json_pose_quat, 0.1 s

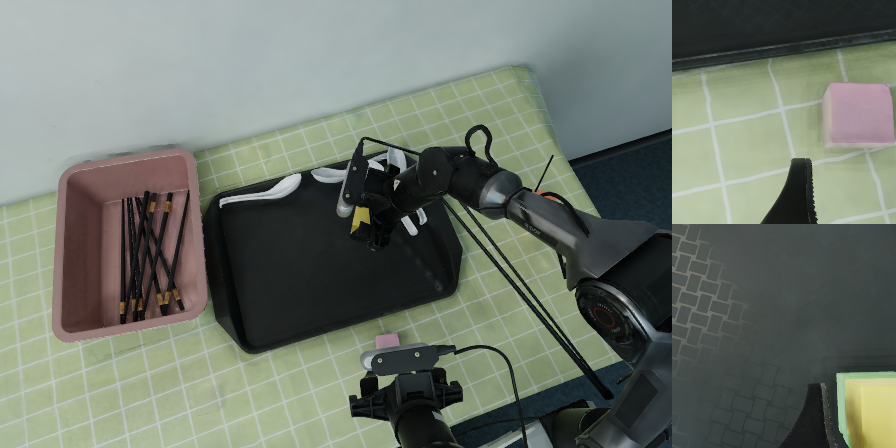R 419 -126 63, 23 39 -89, 84 -54 -2, 59. L 176 -78 77, 55 -12 -83, -23 -97 -1, 61. Camera 154 21 758, 36 -13 -92, -35 -94 0
{"right": {"position": [0.419, -0.126, 0.063], "rotation": [0.118, -0.854, -0.465, -0.200], "gripper": 0.059}, "left": {"position": [0.176, -0.078, 0.077], "rotation": [0.029, 0.949, -0.113, 0.294], "gripper": 0.061}}

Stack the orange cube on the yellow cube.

{"right": {"position": [0.412, -0.140, 0.088], "rotation": [0.119, -0.854, -0.465, -0.201], "gripper": 0.060}, "left": {"gripper": 0.062}}
